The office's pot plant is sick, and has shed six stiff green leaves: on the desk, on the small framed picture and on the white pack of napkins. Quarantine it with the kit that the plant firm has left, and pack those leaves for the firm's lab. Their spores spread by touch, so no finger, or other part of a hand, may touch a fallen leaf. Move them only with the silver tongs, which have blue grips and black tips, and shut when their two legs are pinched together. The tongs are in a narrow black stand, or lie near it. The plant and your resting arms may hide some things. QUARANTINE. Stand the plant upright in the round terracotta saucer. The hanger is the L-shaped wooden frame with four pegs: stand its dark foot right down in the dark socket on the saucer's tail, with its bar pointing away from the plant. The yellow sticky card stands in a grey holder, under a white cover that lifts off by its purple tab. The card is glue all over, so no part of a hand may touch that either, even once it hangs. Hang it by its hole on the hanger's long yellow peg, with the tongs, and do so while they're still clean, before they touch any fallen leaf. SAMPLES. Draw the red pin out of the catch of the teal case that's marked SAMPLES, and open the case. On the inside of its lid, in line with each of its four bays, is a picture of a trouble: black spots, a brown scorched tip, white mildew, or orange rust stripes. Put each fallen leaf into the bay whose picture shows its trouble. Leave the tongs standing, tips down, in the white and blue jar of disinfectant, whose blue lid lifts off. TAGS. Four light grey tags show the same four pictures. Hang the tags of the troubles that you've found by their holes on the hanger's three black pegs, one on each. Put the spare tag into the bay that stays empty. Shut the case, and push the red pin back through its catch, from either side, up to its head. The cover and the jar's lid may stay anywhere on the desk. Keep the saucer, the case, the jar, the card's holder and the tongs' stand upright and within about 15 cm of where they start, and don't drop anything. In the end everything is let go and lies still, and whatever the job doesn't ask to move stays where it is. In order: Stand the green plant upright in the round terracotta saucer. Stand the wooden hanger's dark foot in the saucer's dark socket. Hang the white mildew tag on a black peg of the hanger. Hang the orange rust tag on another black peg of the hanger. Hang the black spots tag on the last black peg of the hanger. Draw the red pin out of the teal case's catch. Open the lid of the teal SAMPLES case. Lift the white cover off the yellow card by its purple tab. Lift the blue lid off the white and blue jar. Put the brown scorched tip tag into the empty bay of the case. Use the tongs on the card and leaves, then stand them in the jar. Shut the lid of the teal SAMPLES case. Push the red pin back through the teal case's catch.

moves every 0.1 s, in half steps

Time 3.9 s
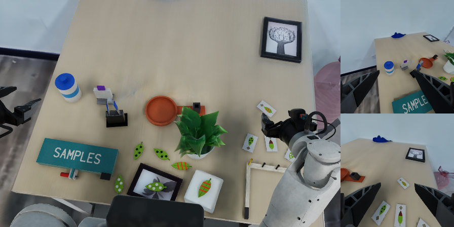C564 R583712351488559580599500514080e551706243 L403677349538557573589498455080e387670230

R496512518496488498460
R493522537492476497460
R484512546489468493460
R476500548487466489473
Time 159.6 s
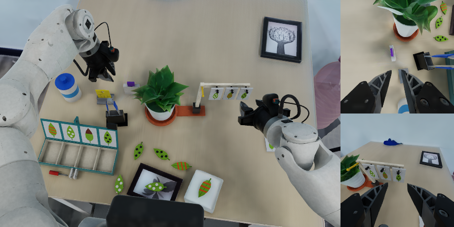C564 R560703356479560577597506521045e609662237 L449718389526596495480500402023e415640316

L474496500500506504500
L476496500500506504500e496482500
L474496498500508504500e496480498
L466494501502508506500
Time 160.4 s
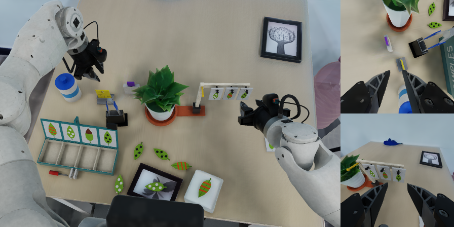C564 R560703356479560577597506521045e609662237 L438716389521598494470501404033e413637316

L470494499502508504508
L472494498501508506500
L478496498500508504500
L476496500502508504500
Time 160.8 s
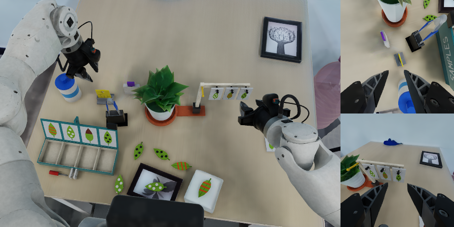C564 R560703356479560577597506521045e609662237 L433715388518598494465501406037e411636315

L472496498502508506500e496482498
L472494498502508506500e496480498
L468492499502508506500
L478496500500506504500
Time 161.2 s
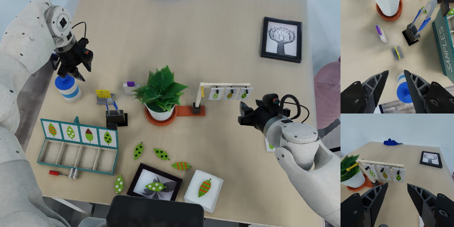C564 R560703356479560577597506521045e609662237 L427714388514599495460501408037e410633314

L480496500500508504500
L474496500502510506500
L470494499502508506500
L472494498502508504500
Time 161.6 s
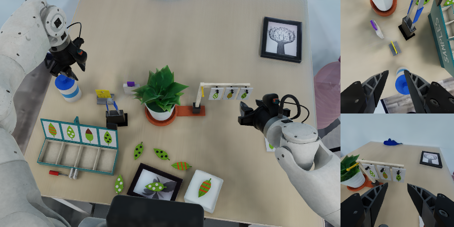C564 R560703356479560577597506521045e609662237 L422712388510599495454501411037e409632313

L480496498502508504500
L478498498502508504500e494482497
L476496500502508504500e496482496
L472494500503508508500
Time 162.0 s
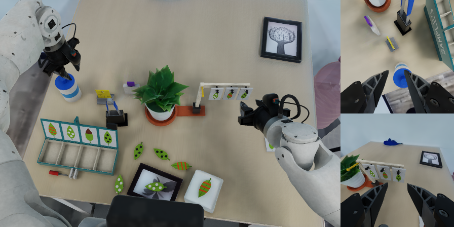C564 R560703356479560577597506521045e609662237 L417712388507600497449501414037e407630313

L478496500502508506500
L482498498502506504500
L484498499502504502500
L486498499502506502500
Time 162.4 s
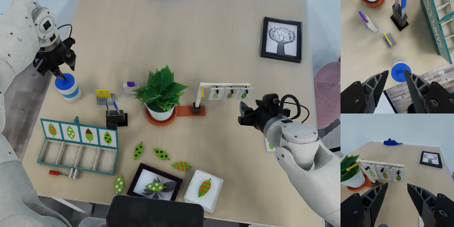C564 R560703356479560577597506521045e609662237 L413711388505600498446501416037e406629311

L486500499502506504500
L486500499
L488500499500504502500e502488500
L486500499e502486500
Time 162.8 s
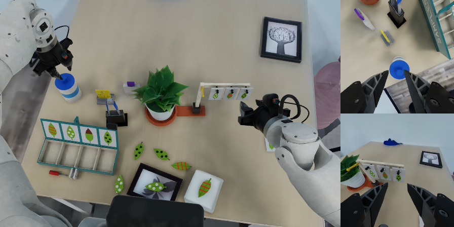C564 R560703356479560577597506521045e609662237 L410711388503600499444501417037e405628311

L488498499500504504500
L490498501
L494500501502504502500
L490500501
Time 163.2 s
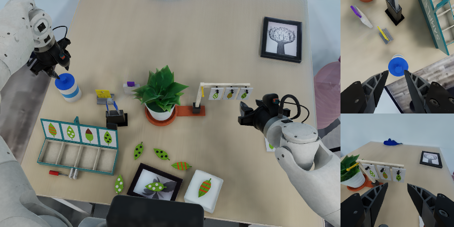C564 R560703356479560577597506521045e609662237 L409710388501600500442501419037e405627311

L492500499500502502500
L494504499
L496508498
L496510498500502500500
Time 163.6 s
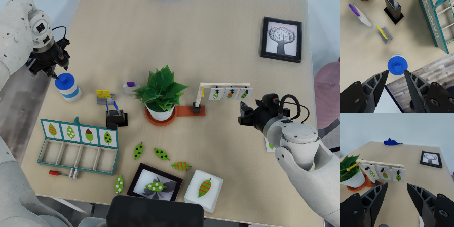C564 R560703356479560577597506521045e609662237 L408711388501600500441501419037e404627310

L496512498
L496512498
L496512498500502502500
L498508498
